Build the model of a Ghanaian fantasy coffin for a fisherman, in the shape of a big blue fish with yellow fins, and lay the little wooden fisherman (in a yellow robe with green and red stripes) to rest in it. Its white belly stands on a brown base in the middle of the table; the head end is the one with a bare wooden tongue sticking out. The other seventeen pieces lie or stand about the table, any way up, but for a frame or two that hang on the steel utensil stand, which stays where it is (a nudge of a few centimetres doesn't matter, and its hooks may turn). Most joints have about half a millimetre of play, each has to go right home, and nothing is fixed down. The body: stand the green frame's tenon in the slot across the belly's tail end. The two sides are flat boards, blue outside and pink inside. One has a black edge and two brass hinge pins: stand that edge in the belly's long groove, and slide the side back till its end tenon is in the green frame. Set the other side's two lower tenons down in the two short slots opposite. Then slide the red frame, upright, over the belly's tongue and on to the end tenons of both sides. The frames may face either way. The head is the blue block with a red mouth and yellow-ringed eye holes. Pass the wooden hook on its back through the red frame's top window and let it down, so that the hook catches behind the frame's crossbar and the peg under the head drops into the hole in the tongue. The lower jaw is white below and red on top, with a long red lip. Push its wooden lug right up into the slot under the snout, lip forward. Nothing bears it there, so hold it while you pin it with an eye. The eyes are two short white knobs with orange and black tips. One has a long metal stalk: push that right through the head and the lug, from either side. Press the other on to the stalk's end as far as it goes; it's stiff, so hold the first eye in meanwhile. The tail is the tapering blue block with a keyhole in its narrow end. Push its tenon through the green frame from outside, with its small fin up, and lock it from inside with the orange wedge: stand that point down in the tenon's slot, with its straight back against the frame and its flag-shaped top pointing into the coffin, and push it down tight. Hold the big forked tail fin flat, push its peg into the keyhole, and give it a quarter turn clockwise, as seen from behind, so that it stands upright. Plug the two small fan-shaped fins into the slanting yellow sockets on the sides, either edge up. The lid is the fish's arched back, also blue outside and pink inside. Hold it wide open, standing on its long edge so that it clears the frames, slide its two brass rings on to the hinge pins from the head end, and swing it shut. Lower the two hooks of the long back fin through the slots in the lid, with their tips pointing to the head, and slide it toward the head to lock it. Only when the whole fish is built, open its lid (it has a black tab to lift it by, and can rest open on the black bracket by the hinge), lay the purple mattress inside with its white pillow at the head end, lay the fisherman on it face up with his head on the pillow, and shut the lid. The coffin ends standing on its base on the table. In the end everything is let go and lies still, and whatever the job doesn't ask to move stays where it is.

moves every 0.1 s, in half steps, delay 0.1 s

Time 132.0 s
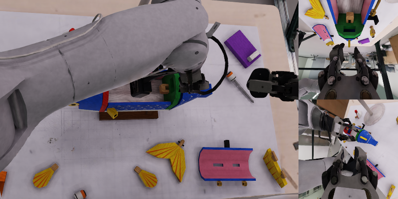C568 R589642306414548517550572547032e669605222 L572666314545589504487502599030e476596269

R483452521524488495500 L472490479498486500500
R483452523528486494500 L454494469495476503500
R484460517523490497500e492508519 L460496469493480503500
R489476512517492498500e491508512 L464496468496484501500
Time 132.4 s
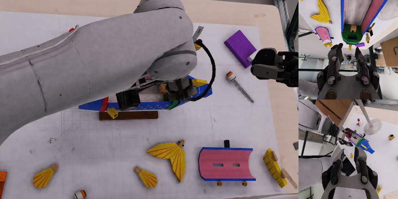C568 R585632310414548519548561563032e669605226 L563666310541591508474504597035e468597265

R492484510515492497500 L454500465496480501500
R492486510517492496500 L445504461493478503500
R492492507511494498500 L473500476496488501500
R496496501 L475500476498490500500e475512472
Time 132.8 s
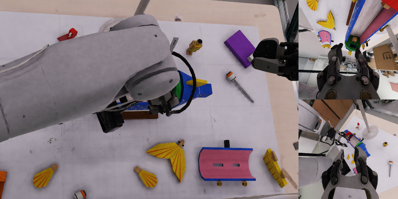C568 R584629312414548519546552572032e668606228 L552667304537592510461506592035e459598259

L460504469498482502500e465512462
L445512461495478503500
L473504476498488500500
L472504477498490500500
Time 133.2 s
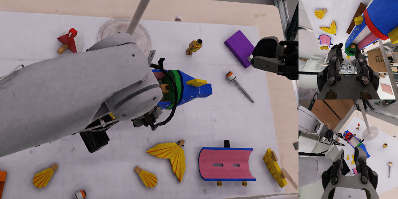C568 R583629312414547519545552573032e667606228 L543670297533594511450507586035e452599253

L459508471498484502500
L447514464495480503500
L473506476498488500500
L472506477498490500500
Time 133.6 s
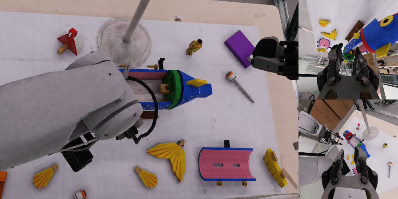C568 R583629312414547519545552573032e667606228 L533672291529595512440508580035e446598246

L461510471498484502500
L449518464495480503500
L472508477498490500500
L472510479498488502500
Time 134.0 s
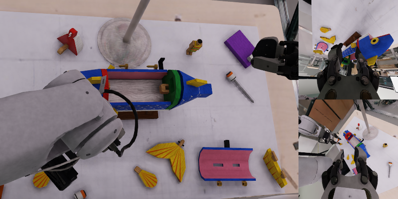C568 R583629312414547519545552573032e667606228 L524676285525596512432508573035e441596240

L461514473498484502500
L449520462497482503500
L470510477498488502500
L475510476498488500500
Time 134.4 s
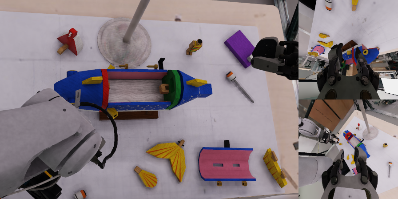C568 R583629312414547519545552573032e667606228 L514679280520597512424508564035e436594234

L461516471498484502500
L449524462495482503500
L474512480498488502500e490496471
L472512479498488502500e490496471
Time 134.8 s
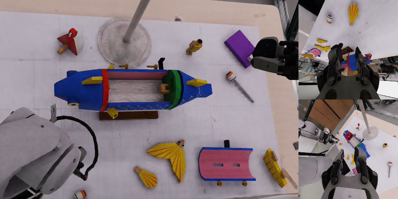C568 R583629312414547519545552573032e667606228 L505683273517598512417507556035e432591228

L463518473498482502500
L449526464495478503500
L472514479498488502500
L469514481500486502500
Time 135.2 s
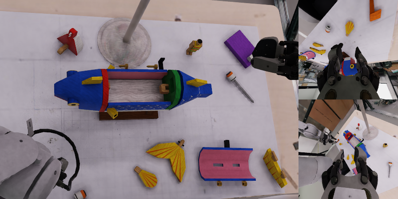C568 R583629312414547519545552573032e667606228 L497687267513599510411507545035e430589222

L460520475497480503500
L449528464495478505500
L469516483500486502500
L471516481497486503500
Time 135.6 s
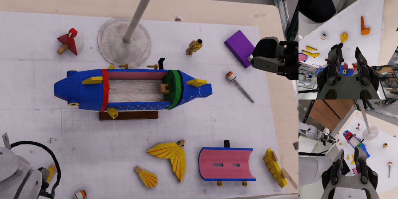C568 R583629312414547519545552573032e667606228 L488692261508599509406505534035e428587218

L469520483497482503500
L465522480497482503500
L473516484498484502500
L485508493500490500500
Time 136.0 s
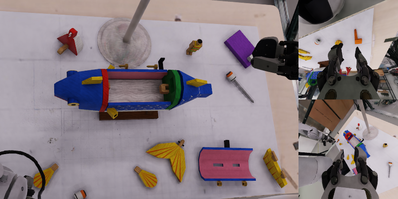C568 R583629312414547519545552573032e667606228 L481696257505600506403503522035e427585215

L488506497502492502500
L488508497500492502500
L491508496500492500500
L492506500500492500500
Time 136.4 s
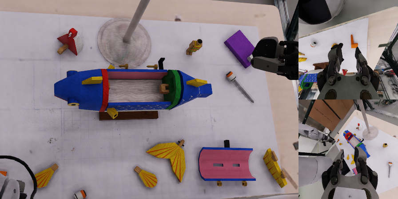C568 R583629312414547519545552573032e667606228 L477698254502600505401502516035e427585214

L494506499500494500500
L494506501502494500500
L494506501502492502500e503508484
L496504501500494502500e503510484
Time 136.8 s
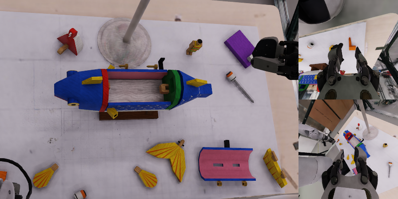C568 R583629312414547519545552573032e667606228 L475699253501600504401500512035e427585213

L503502503
L505498507
L507498508
L507498508
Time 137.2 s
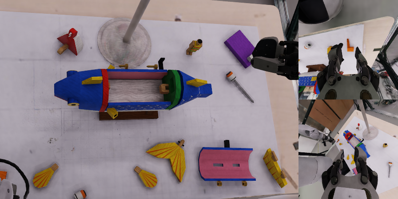C568 R583629312414547519545552573032e667606228 L474700252500600503400500510035e427586212

L507498508
L507498508
L507498508
L507498506
L505500503
L503500503
hold
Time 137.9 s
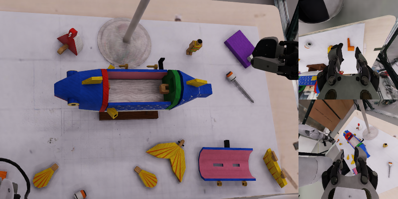C568 R583629312414547519545552573032e667606228 L474700253500600504400500510035e428586212

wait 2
L502512502
L502524502
L500532500
L502532498500500498500
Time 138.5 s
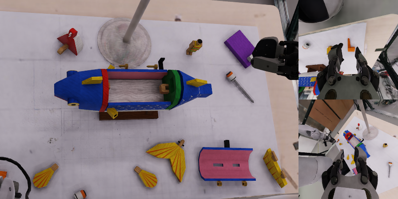C568 R583629312414547519545552573032e667606228 L475703254501600504400500510035e428588212

L500520498
L499518496
L501520496
L503520497
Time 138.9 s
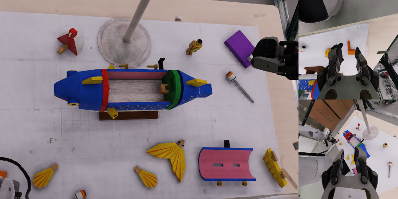C568 R583629312414547519545552573032e667606228 L475707254501600505400501510035e430591212

L501512496
L500512498e506512491
L500514498e508514490
L500516498
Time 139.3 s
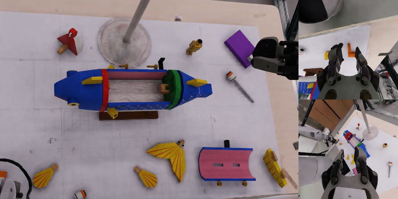C568 R583629312414547519545552573032e667606228 L475710254501600505401501510035e431593212

L500516498
L500512500
L500504498502502500465
L500502498502502500465
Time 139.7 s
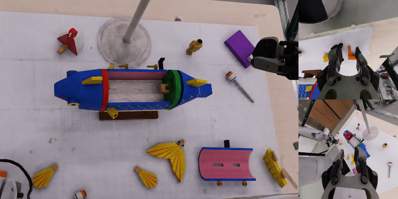C568 R583629312414547519545552573032e667606228 L475712254502600505400501510035e433595211

L499502496500500500478
L499500496498500500493
L499500496500500502493
L499502496500500502493
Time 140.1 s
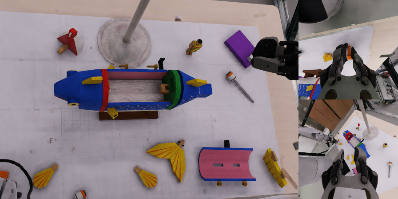C568 R583629312414547519545552573032e667606228 L475712254501600506401501510008e433595211

hold
hold
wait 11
L501486496
L501474496
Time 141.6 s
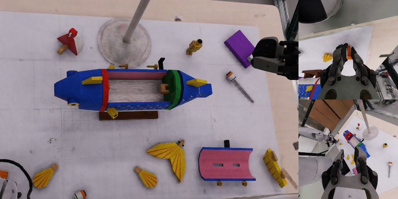C568 R583629312414547519545552573032e667606228 L475712254501600506401500510008e432595211

L500466500
L500466502502502500493
L513464513508510502493
L524462520513518505493
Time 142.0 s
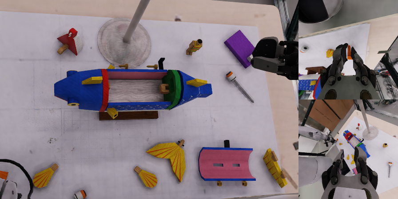C568 R583629312414547519545552573032e667606228 L476706254501600507401500512008e430591211

L541452526517526506493
L548444531519528506493
L559442538521530505493
L563442540521530507493
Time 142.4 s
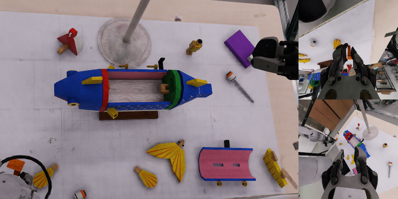C568 R583629312414547519545552573032e667606228 L484696260498598520405492530008e430591213

L569440542521530507493
L574440545523530505493e515524516
L576440547521530505493e521530517
L578442546520530504493
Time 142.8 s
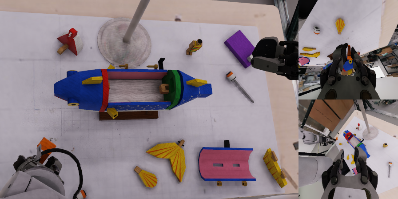C568 R583629312414547519545552573032e667606228 L497684269498594535414481548008e432594217

L581440553523530505493
L583442551523530505493
L574450543518528504493
L561458538516522503493
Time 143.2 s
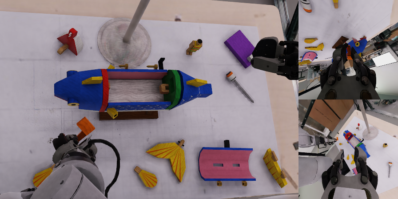C568 R583629312414547519545552573032e667606228 L513672279504587549427469561008e438600224

L553462536515520505493
L556464535515520505493
L557464537516520503493
L554466534514520503493
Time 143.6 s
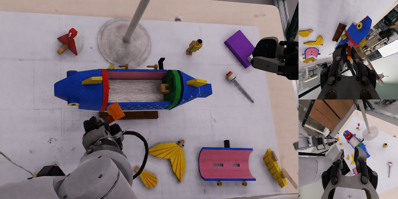C568 R583629312414547519545552573032e667606228 L524665287509581557439459567008e443604231

L553466536515520505493
L553466536515522505493
L552470534513520505493
L551468536515520505493e527510524
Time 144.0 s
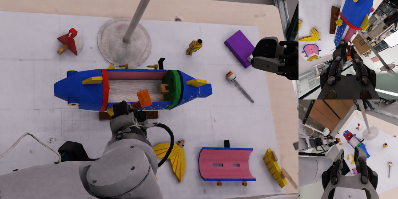C568 R583629312414547519545552573032e667606228 L535658294515576564451450571008e449606237

L555468537517522506493e528510523
L548470533516518503493
L548470535516520503493
L553470536517524506493
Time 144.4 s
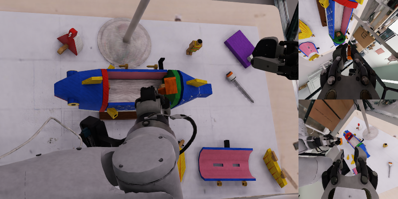C568 R583629312414547519545552573032e667606228 L546652301522569569464440572008e454608243

L543476530514518503493
L545476530516520503493
L548476531517524506493
L537480527513518505493
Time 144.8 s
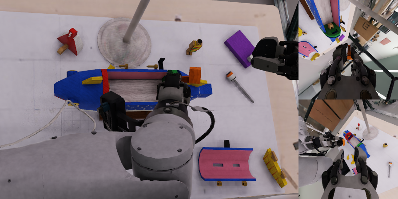C568 R583629312414547519545552573032e667606228 L556647307531562572477432569008e458607248

L530484521511514505493
L529486519513516505493
L527488518511516505493
L519492516509512504493e505498505
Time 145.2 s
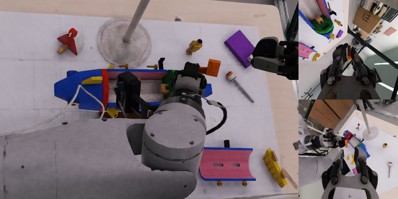C568 R583629312414547519545552573032e667606228 L563643311538557573487425565008e460605253

L512492511506506501493e504502501
L511494506504506501493
L513496507506508501493
L512494511506508501493
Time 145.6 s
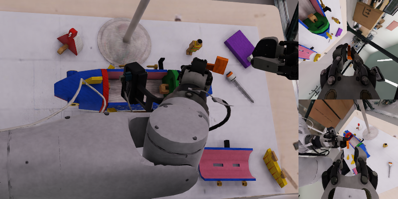C568 R583629312414547519545552573032e667606228 L566642313542554573492422562008e461605254

L510496508505508503493
L510494508506508501493
L509496506506506501493
L503498503
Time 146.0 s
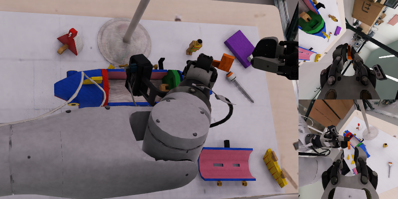C568 R583629312414547519545552573032e667606228 L568641315545552573496420559008e461604255

hold
hold
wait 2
R487508503
R474514507502500500500
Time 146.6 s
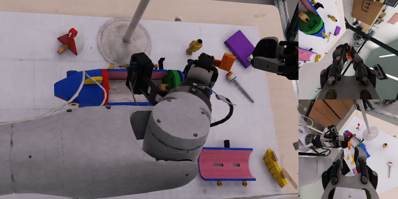C568 R583629313414548519545552573032e667607228 L568641315546551573497419558008e461603255

R470514506
R474512505501502504500
R478510505
R487506503
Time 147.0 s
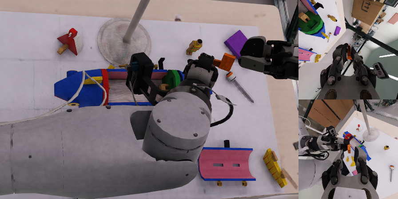C568 R578632314414547520545551573032e664609229 L568641315546551573497419558008e461603255

R489504502
R489506504502500500500
R485508503
R485506503
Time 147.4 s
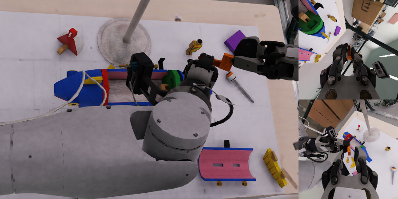C568 R576633314414546520545551573032e663611230 L568641315546551573497419558008e461603255

R485504503
R491502504502500502468
R495500503502500502468
R500500502500502500481
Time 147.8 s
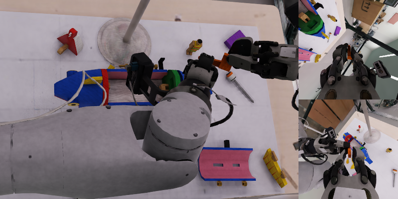C568 R574634314413546520544551574019e662612230 L568641315546551573497419558008e461603255

R498500500500500500491
R498500500500500500491
R498500500500500500491
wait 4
L500500500500500500515
L500500500500500500515
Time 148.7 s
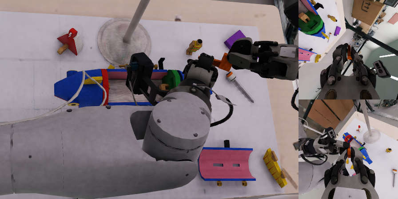C568 R574634315414546520545551574009e661612230 L568641315545551573497419558009e461603255

L500500500500500500512
hold
hold
hold
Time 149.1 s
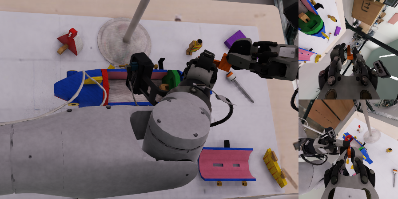C568 R574634314413546520544551574009e661612230 L568641315545551573497419558022e461603255

hold
L494494490
L488486481
R496502499502494490491 L483484476
R492504498504488480491 L483486474
R486502499504482474491 L483488474
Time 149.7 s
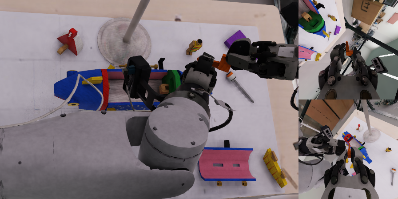C568 R573635314415550518545549575009e661612233 L566638312546551573497419558022e459603254

R484504500505478468491 L485486474
R479508502507478467491 L485490476495498497540
R475510501507478469491 L484494478491494494540
R473514500505478468491e486476573 L478498479486484491540
